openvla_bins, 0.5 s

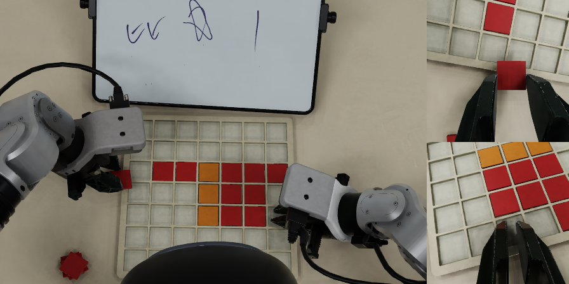R 83 92 886, -70 9 70, 26 -89 37, 8. L -121 43 880, 42 38 83, 17 86 -48, 24. Camera 864, 2 -39 -92

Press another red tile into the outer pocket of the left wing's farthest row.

128 128 128 128 128 128 25 140 122 135 124 133 152 40
